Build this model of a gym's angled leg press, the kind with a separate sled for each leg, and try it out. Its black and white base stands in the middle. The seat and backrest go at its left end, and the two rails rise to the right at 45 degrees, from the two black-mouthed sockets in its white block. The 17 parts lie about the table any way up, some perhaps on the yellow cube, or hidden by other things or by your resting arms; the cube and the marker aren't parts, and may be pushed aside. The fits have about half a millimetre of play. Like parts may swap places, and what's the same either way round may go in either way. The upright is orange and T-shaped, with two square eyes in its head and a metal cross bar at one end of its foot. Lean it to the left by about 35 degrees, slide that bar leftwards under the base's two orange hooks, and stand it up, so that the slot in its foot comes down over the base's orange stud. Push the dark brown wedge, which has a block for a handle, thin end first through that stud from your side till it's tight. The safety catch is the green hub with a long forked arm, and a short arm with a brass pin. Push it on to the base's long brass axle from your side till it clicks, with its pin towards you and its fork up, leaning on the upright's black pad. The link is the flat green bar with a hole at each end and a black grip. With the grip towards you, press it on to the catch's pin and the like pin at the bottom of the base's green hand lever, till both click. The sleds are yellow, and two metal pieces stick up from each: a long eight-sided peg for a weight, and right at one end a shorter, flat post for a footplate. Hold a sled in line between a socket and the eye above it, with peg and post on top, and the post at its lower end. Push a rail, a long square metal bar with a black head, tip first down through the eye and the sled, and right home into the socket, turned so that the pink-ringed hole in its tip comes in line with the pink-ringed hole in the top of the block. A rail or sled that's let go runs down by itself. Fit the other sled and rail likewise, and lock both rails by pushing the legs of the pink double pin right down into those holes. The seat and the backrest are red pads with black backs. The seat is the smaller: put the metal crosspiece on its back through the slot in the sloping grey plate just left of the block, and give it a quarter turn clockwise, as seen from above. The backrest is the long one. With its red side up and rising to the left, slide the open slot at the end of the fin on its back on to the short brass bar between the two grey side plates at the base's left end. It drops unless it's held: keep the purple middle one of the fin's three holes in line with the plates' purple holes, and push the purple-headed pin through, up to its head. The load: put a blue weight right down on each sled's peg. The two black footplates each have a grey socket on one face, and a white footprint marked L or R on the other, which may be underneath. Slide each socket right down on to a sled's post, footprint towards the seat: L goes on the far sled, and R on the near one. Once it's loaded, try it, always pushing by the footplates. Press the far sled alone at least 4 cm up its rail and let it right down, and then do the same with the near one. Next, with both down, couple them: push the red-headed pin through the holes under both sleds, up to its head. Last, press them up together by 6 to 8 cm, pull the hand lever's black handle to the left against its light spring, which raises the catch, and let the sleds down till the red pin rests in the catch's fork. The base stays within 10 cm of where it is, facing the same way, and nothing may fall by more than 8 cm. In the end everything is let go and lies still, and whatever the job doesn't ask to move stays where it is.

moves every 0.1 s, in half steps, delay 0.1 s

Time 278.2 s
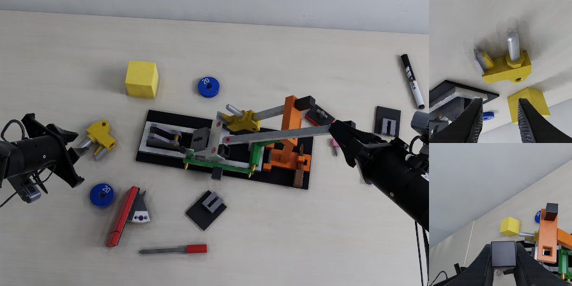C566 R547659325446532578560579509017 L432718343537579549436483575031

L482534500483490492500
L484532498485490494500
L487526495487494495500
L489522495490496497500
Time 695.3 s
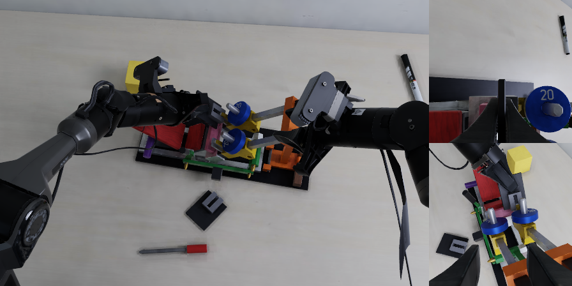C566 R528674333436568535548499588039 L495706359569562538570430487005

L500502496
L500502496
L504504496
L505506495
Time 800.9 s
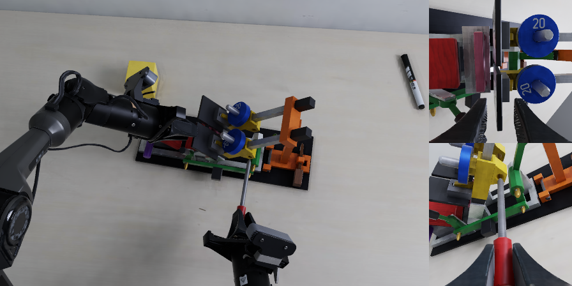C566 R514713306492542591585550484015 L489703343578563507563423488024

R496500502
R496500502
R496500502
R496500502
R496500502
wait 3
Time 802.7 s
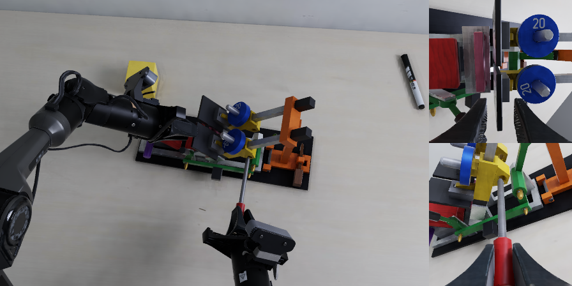C566 R514713307492542591585550485015 L489703343578563507563423488024

R503502506
R503502506
R502502504
hold
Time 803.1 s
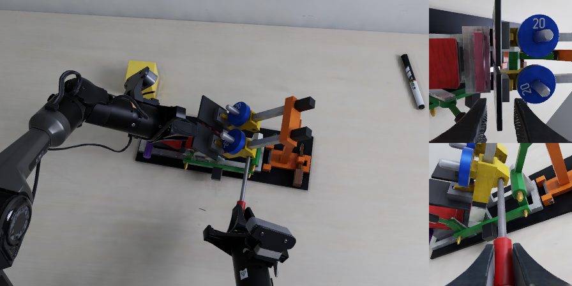C566 R514713308492542590585550485015 L489703343578563507563423488024

hold
hold
R503502506
R503502512
R503500510
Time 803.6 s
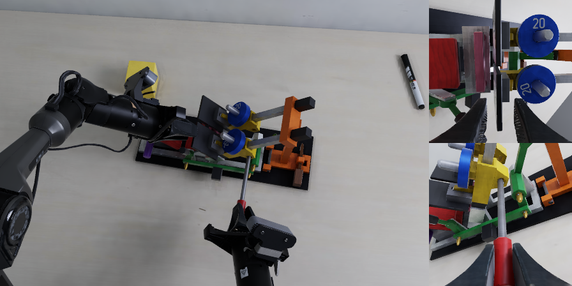C566 R514713309492542590585550484015 L489703343578563507563423488024

R501500510500500502490
R501500510
R501500510501500508490
R501502508501500510490
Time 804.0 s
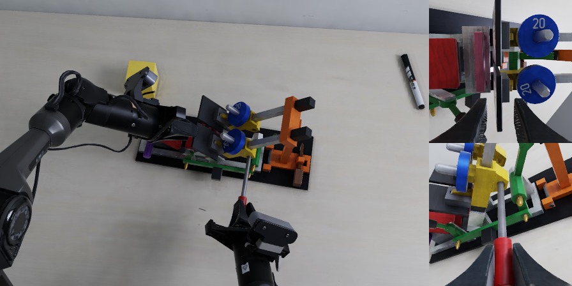C566 R515713311491542590585551484015 L489703343578563507563423488024

R501502506501500512490
R502502504503498510490
R502502502503498510490
R502502502503498510490
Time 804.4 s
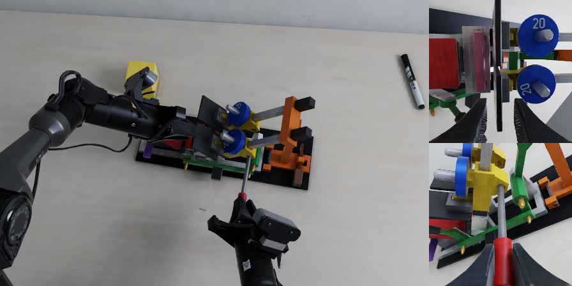C566 R515713312489541591580557484015 L489703343578563507563423488024

R502502504503498510490
R502502504503500510490
R502502504503500510490
R502502502503498510490
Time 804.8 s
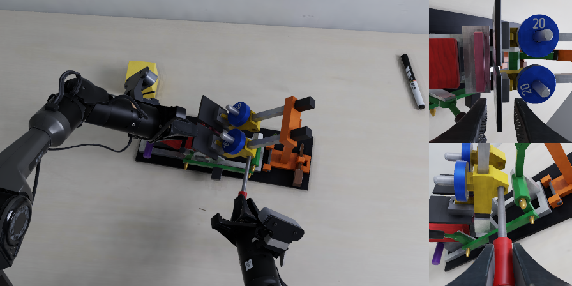C566 R515713313487539591576563484015 L489703343578563507563423488024

R502502502503498510490
R502502504503498510490
R502502504503500510490
R502502504503498510490
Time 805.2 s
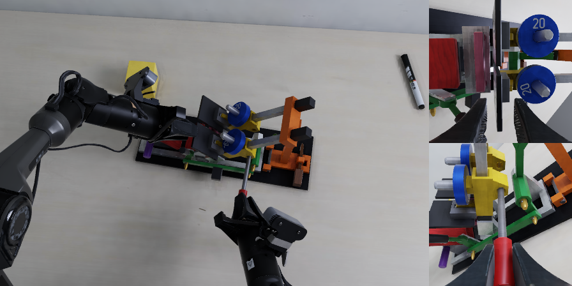C566 R515713314485537592572568485015 L489703343578563507563423488024

R502502504503498508490
R503502506503498506490
R503502510
R503502512
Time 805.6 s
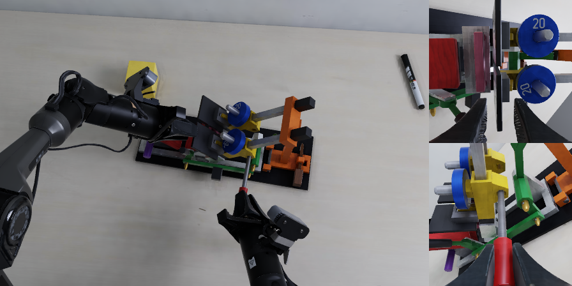C566 R515713315483535592568572485015 L489703343578563507563423488024

R503502510
R503502510
R503502512
R503502510
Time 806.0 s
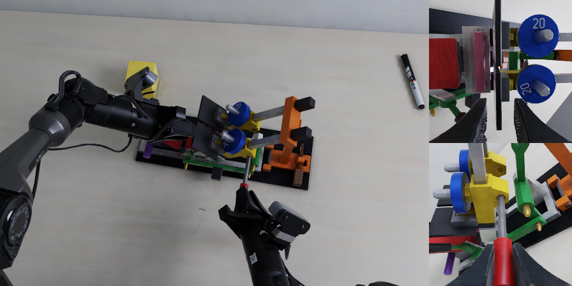C566 R516713317482535592568572486015 L489703343578563507563423488024

R501502512
R502502514
R501500512
R501500512
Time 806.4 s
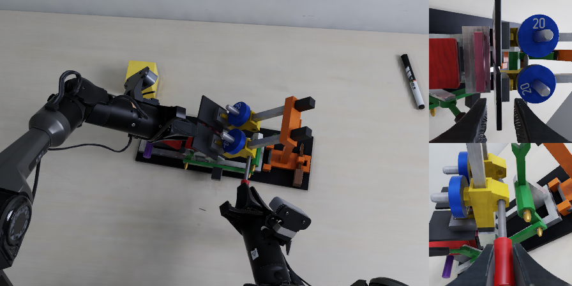C566 R516713319482535592569571487015 L489703343578563507563423488024

R502500514
R501500512
R502502514
R502502514
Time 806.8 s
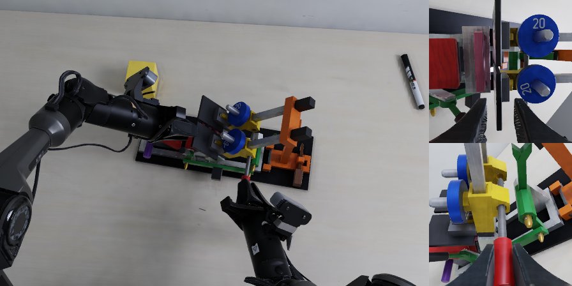C566 R517713321482535592569571487015 L489703343578563507563423488024

R501500512
R501500512
R502500514
R501500512
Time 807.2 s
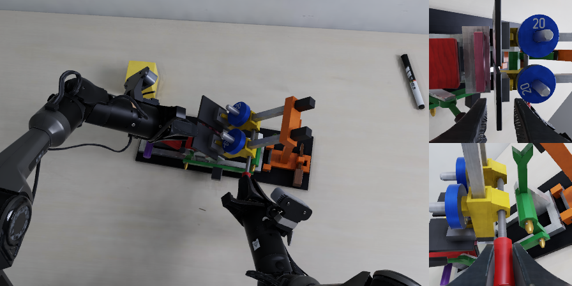C566 R517713323482535592569571487015 L489703343578563507563423488024

R502502514
R502502514
R501500512
R501500508500502498490
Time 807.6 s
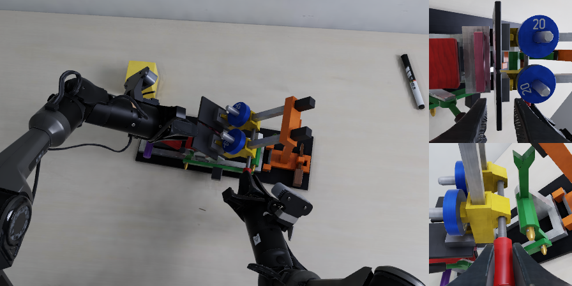C566 R517713325482535592569571487015 L489703343578563507563423488024

R499500508499502494490
R499500508499500490490
R499502508498500486490
R499500506496500486490
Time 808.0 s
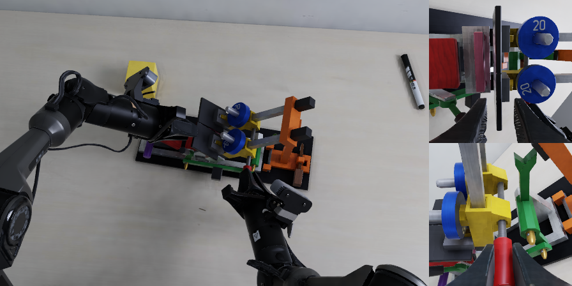C566 R518713326483535592571569486015 L489703343578563507563423488024

R499500506496500486490
R499500506496500486490
R499500506497500488490
R499500506497500488490
